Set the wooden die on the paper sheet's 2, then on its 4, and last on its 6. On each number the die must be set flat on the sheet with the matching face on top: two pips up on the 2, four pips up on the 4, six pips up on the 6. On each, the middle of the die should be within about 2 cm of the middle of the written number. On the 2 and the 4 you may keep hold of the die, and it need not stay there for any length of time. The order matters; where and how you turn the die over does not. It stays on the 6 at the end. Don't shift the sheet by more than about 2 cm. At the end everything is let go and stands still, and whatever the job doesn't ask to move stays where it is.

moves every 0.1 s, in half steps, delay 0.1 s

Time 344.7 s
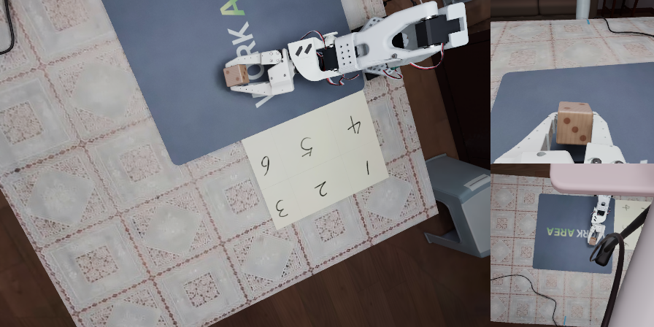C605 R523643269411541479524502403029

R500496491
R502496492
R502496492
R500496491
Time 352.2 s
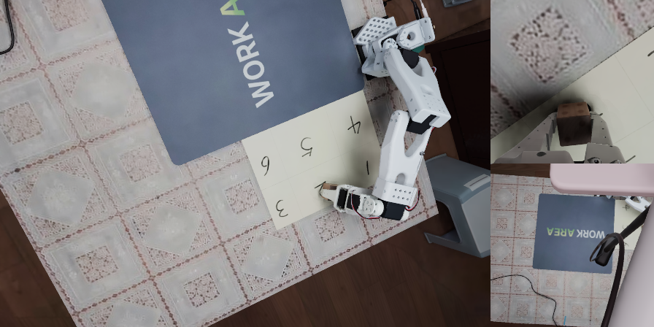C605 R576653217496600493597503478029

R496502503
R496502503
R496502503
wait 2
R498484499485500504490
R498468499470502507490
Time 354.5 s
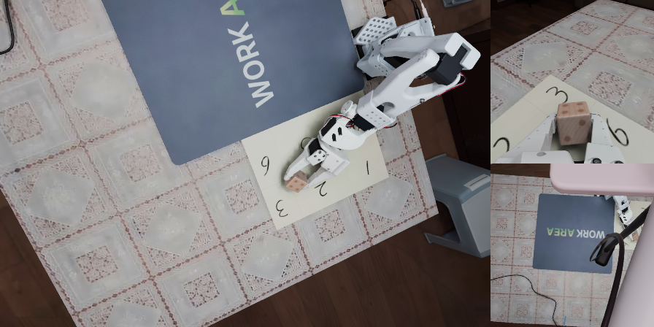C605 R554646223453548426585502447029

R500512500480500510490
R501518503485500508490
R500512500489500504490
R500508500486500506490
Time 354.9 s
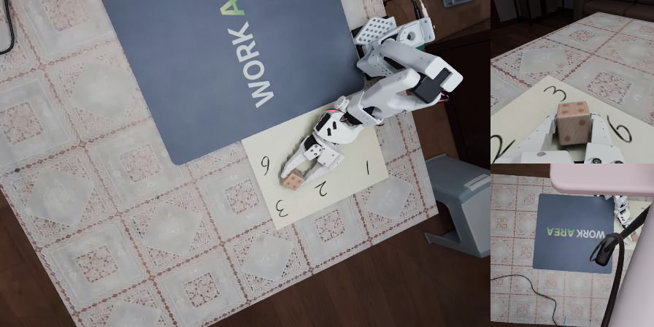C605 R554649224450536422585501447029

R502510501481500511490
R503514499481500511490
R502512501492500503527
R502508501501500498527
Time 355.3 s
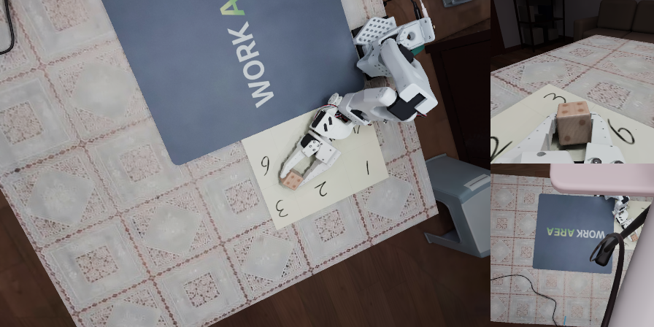C605 R554651224448520417585501447035

R502502501499500497520
R502502501499500497506
hold
hold
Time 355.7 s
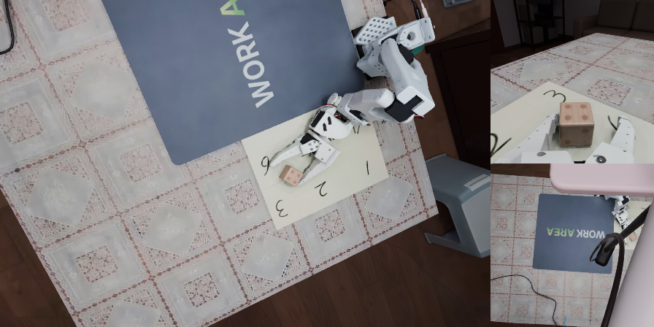C605 R554651224448521417585501447055

hold
hold
R506486496509498495500
R513470491517494488500
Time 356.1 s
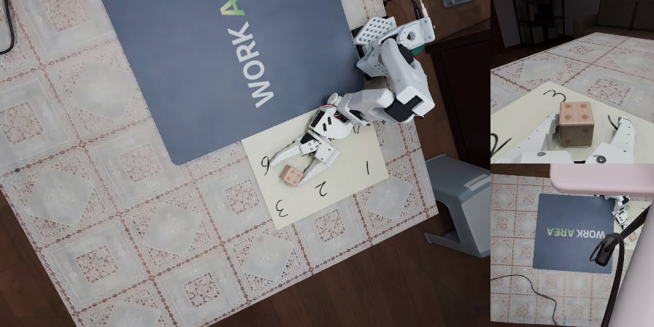C605 R554651224448525418584500446055

R512464493521492497500
R508470497527490504500
R508476497531486510500
R505482498531484513500
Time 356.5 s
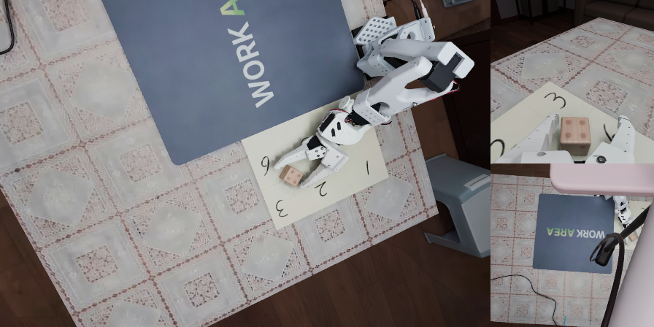C605 R554645224451542423586511451055

R504490497530484512500
R502490496526484515500
R503492499529482514500
R502492501527482513500
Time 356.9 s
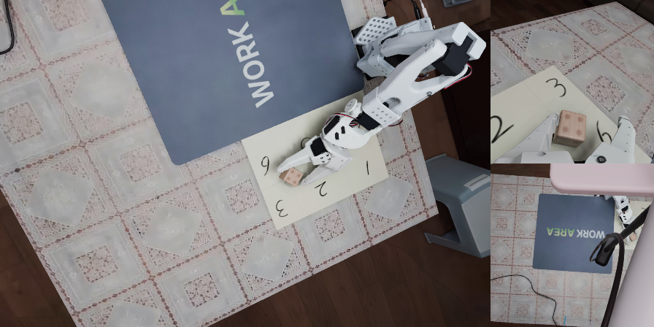C605 R555645225455555430589527464055

R499494502527482513500
R500494500528480511500
R500492500528480511500
R499492502526480510500
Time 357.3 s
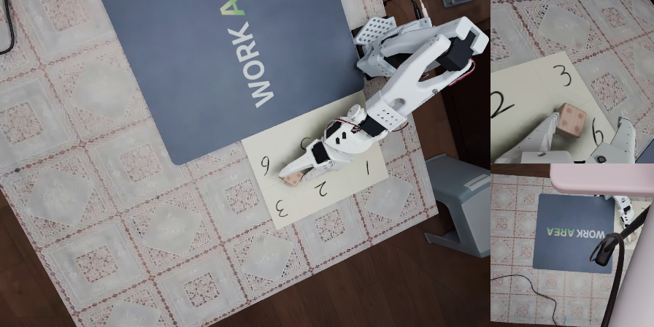C605 R555645225460567438590540485055

R498494504527480509500
R496494505527478509500
R496496505525478508500
R496496505526478506500
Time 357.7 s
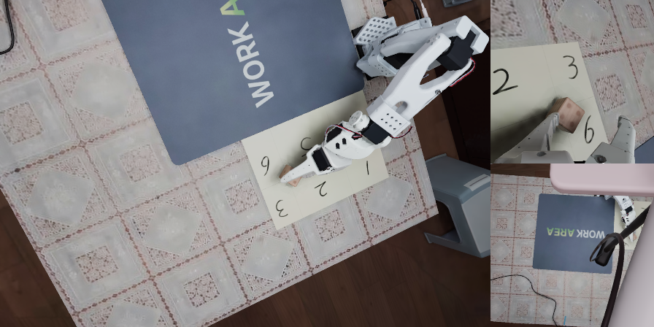C605 R555644226464577447588547508055

R497500505527476504500
R498496504525476503500
R498498504526474502500
R496498503525474503500
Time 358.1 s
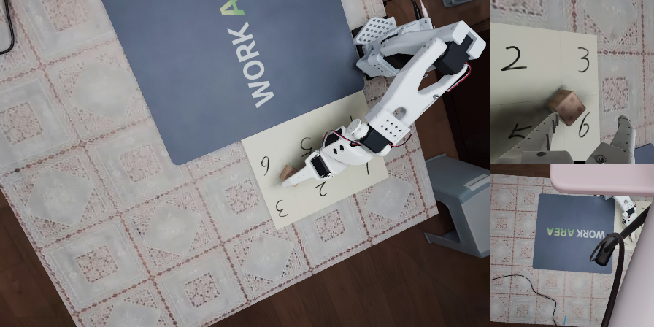C605 R555645228471587459582544537055

R498498504524474501500
R498498504522472500500
R497498501522472500500
R500500500523472498500
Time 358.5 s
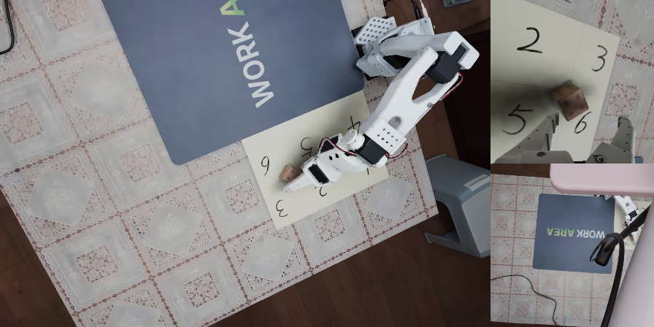C605 R555645229479593472572535560055

R498502499521472497500
R497510501520470496500
R498518499520470496500
R498522499519472494500
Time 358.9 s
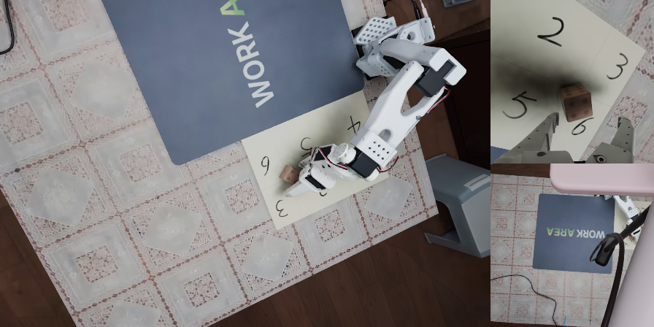C605 R555648229486598484557521579055

R498512499511484496500
R497510496506494496500
R497514496510496494500
R499514497510496494500
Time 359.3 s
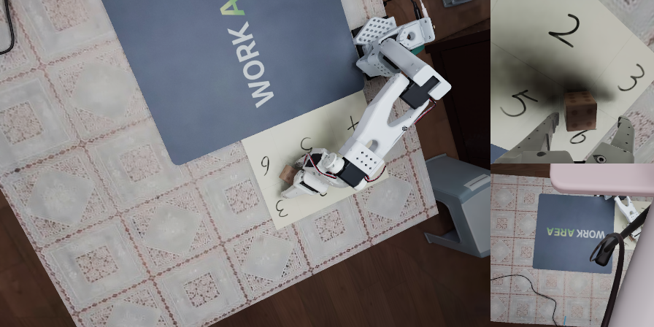C605 R555651228491599491551512585055

R496510498507496495500
R497508496506496496500
R496504494503498499464
R494500490500498500464
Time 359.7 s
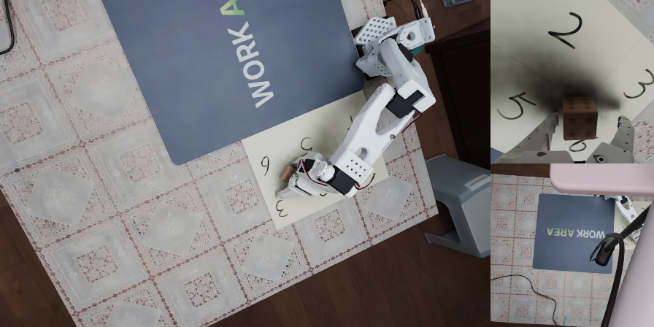C605 R554653228494600496551507586045

R496500494500498500475
R498498499500498500491
R499498497500498500492
R500500500500498500492
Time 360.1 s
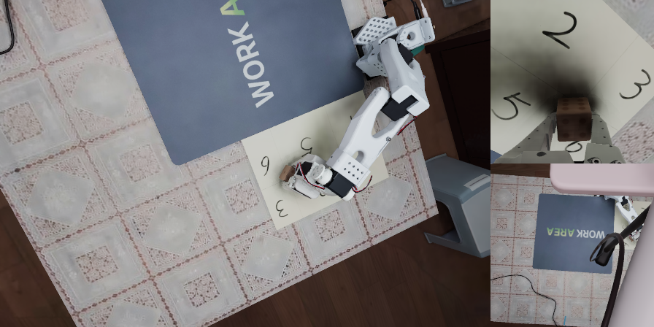C605 R554653227494600496550506586029

hold
hold
R504486502500510500490
R506476505501520498490
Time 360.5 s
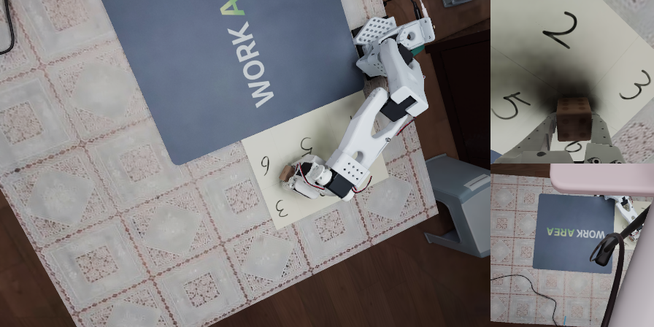C605 R554653227494600496551506586029

R521474512498526499490
R534480521498532499490
R548490530499532497490
R560494532498530499490
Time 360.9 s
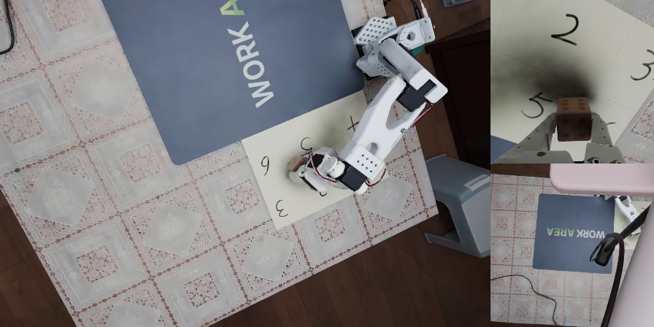C605 R560649233496600498572504569028

R541498520501516498490
R539498521500512500490
R554498531498520499490
R557502534501518498490
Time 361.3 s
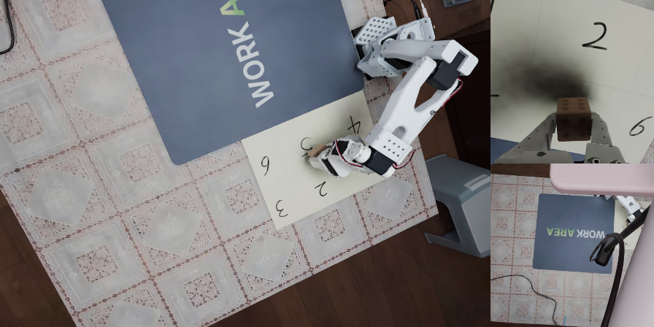C605 R568648238497600499581503559028

R555500533500516500490
R556500532498514499490
R549500528500512500490
R533500518500508500490
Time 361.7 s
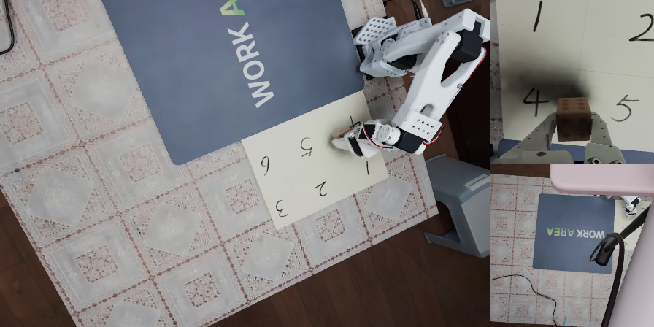C605 R580649246498600500589502546028

R526506515500510500490
R526512515500514500490
R523512511497512501490
R519508507497508501490
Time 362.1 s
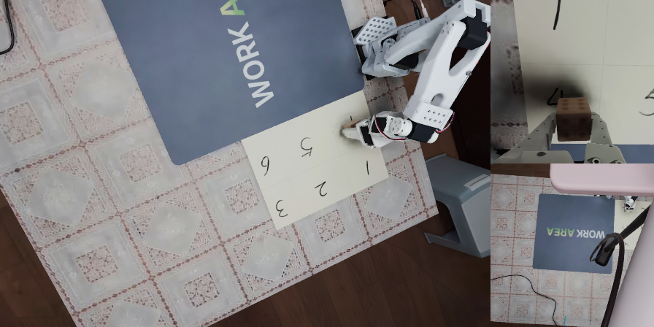C605 R585651250499600501593501537028

R516506508498506499490
R512504503497504501490
R506506501497504501490
R503512499500506500490
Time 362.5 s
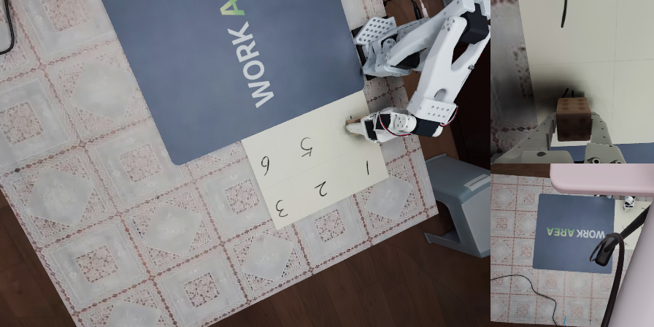C605 R587652251499600501595501532028

R504514497500508500490
R504514500500508500490
R504508502
R504502502
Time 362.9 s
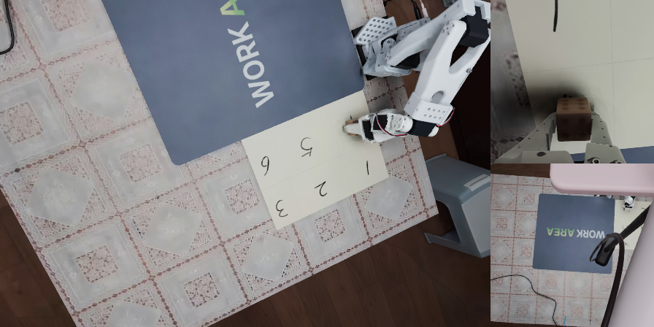C605 R587654250499600499596502526028

hold
hold
hold
hold
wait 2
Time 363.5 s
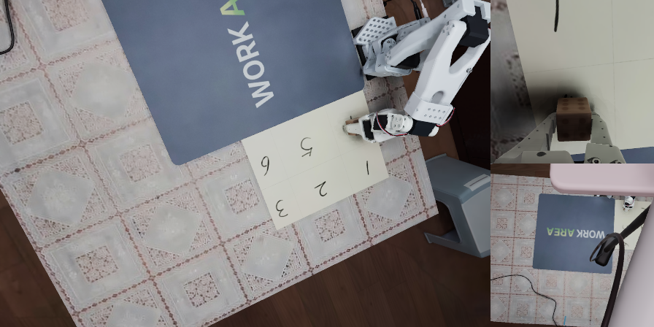C605 R587654250499600499596501527028

hold
hold
R497484496488504501490
R495466496477506502490
R483466489474516503490
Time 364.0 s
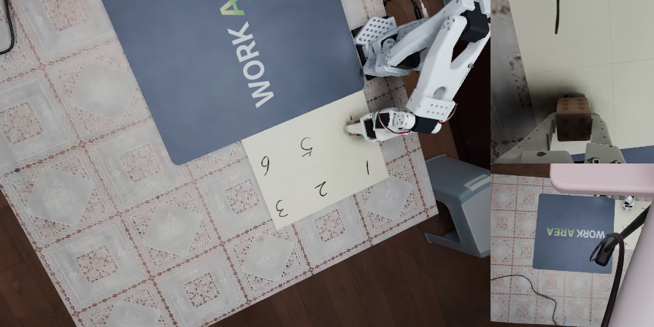C605 R587651249498600490597505526028

R473474487476528504490
R465482485476532504490
R463486484478530505490
R459492484478530505490
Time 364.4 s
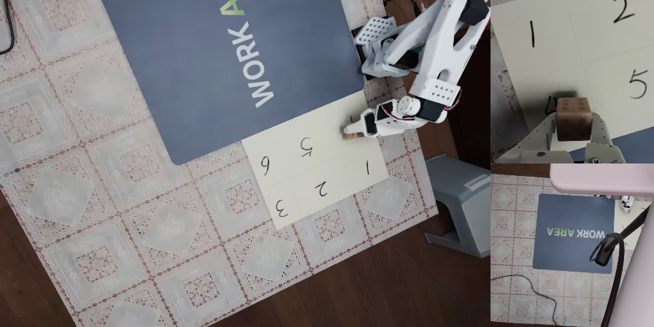C605 R583647248494598479599508509028

R456494481477532506490
R453496482479532507490
R450498480479530507490
R447500481479530507490
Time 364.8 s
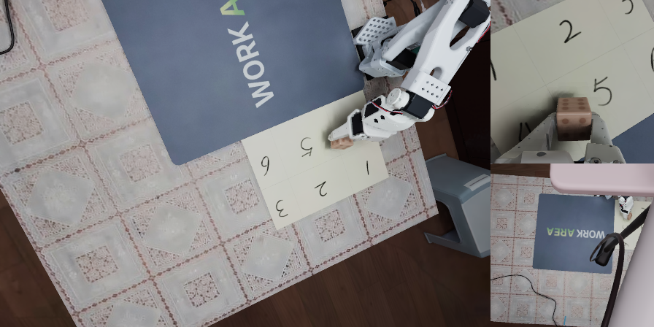C605 R572646242482591463598513483028

R445498480478530509490
R442496478478530509490
R439498479478528509490
R434494475473526514490
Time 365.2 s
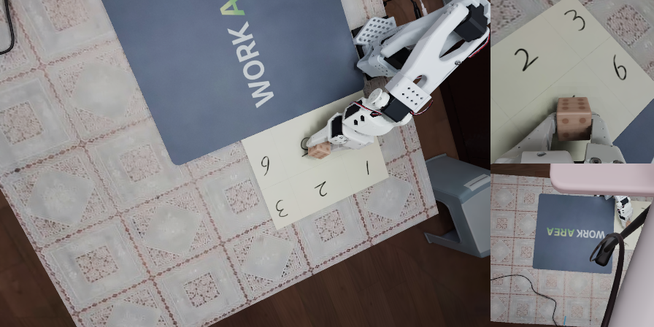C605 R563647239471585455592513464028

R434494475473526514490
R437494478473524514490
R439494479473522514490
R443496481471520515490
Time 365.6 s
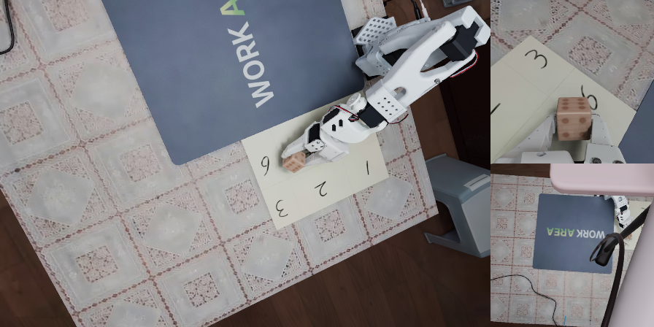C605 R550646232454570445583512445028

R450494484471518515490
R468496493483512507490
R478496496480510510490
R480500499470510516490
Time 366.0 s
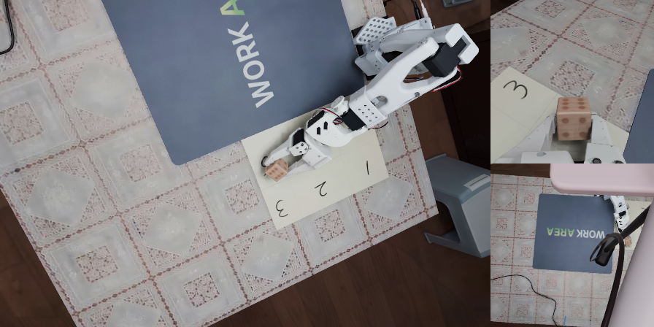C605 R543645228444553437577507437028

R488514503473508514490
R493520505478508509490
R493516505480506508490
R493510505491504505490
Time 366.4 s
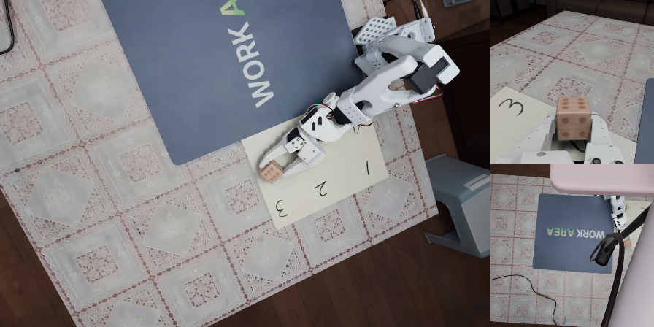C605 R542648228438536431575501434028

R493508505492504507490
R492508503486504511490
R494512504486504511490
R492508503486502511490
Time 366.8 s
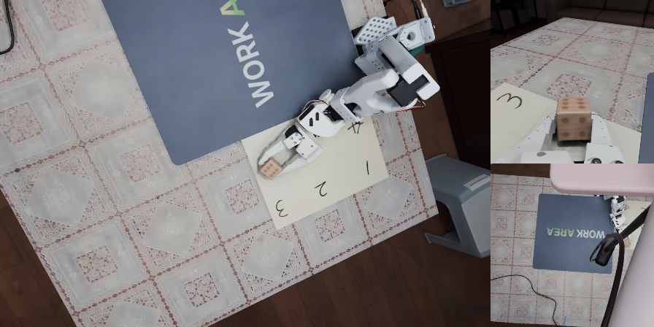C605 R543651229436530429575500433028

R490500502492504507528
R492498503499502502528
R492498503499504502521
R492498503499504502505
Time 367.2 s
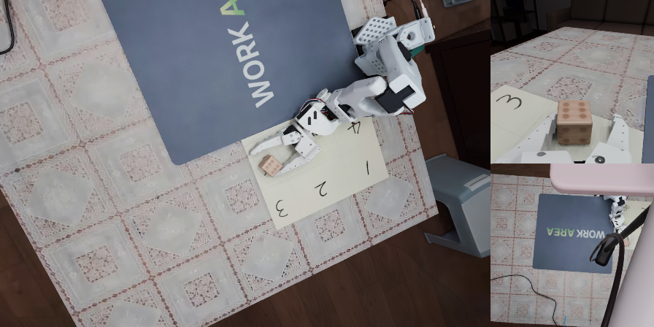C605 R542652229436525428575500433052

R492498503
R494500504
R496500503
hold
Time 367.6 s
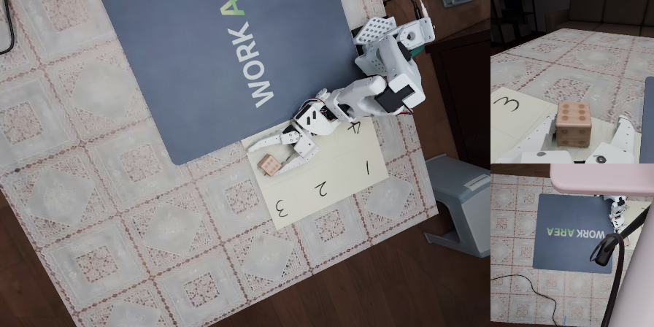C605 R542651229435524428574500433055

hold
R507486499509498491500
R515472496517496484500
R528452511520496481500
R537442529524496478500
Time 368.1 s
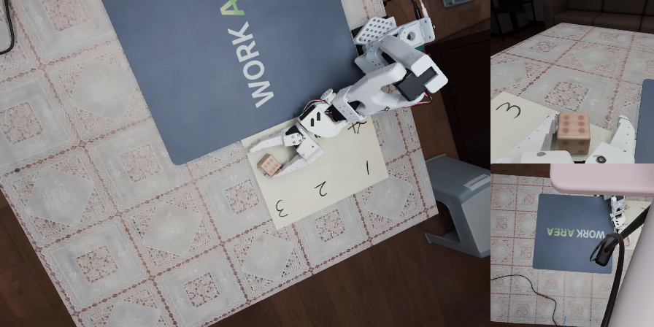C605 R542646230436534431574499432055

R538436532524496478500
R535432528523496480500
R521458512511496492500
R505482498
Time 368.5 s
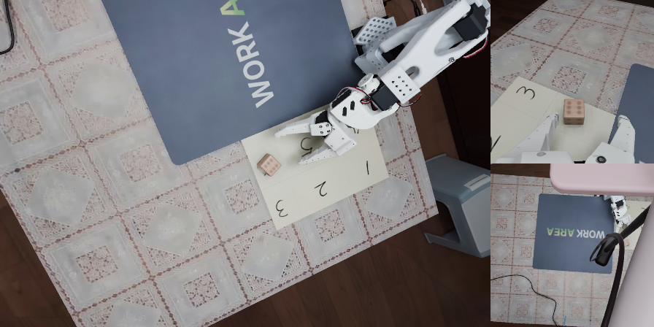C605 R549634237444556439574499432055

R504498497
R504500497
R504500497
R504498497
R504500497
R504500497
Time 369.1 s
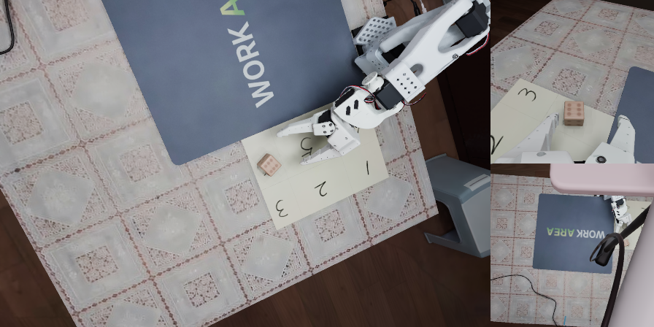C605 R549634237444556439574500433055

hold
hold
hold
hold
